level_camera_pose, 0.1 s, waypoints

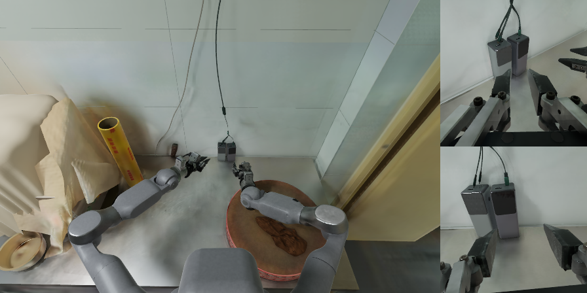R 113 995 835, -11 29 95, 99 0 12, 57. L -70 922 806, 57 35 74, 79 1 -61, 20. Camera 1121, 0 72 70, 100 0 0
R528749459489529595599500512057 L483731451557535574579501439020

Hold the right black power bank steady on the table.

R520755472486528595599500515057 L494734467557535574579500439020
